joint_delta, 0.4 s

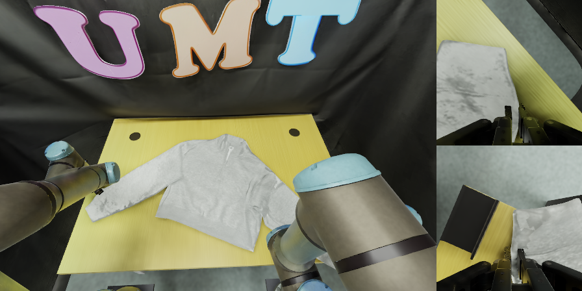R joints 11 -95 148 -144 -90 -103, 188 -545 23, 0 0 -100, -42 91 0, 10. L joints 100 -73 122 -140 -90 54, 445 499 23, 0 1 -100, 68 73 0, 10. Camera 15 -21 901, 61 -3 -79, -4 -100 1

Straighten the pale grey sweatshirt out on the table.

R620439448610381640490 L450452439679565423490
